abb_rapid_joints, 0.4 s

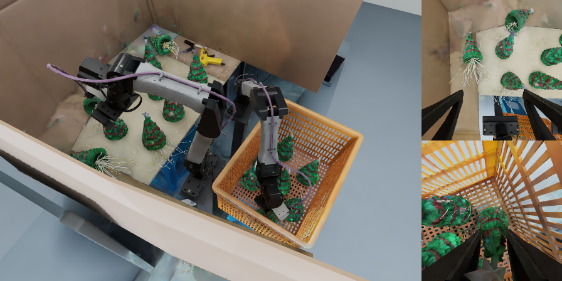R joints 125 142 82 -7 -11 -23, -305 176 -102, -36 20 -91, 50 87 -1, 37. L joints 14 76 90 -79 6 12, 278 259 301, 44 -1 -90, 1 -100 1, 90. Camera -235 586 968, 24 -48 -85, -89 -45 0
T_ROB_R: MoveAbsJ [124.8,142.1,81.6,-7.5,-10.8,-23.1], vmax, fine, tool0;
T_ROB_R: g_MoveTo 37.1;
T_ROB_L: MoveAbsJ [13.6,75.6,90.2,-79.0,6.4,11.9], vmax, fine, tool0;
T_ROB_L: g_MoveTo 89.6;

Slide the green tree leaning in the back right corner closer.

T_ROB_R: MoveAbsJ [126.3,130.1,65.5,-0.2,-10.2,-21.1], vmax, fine, tool0;
T_ROB_R: g_MoveTo 0.0;
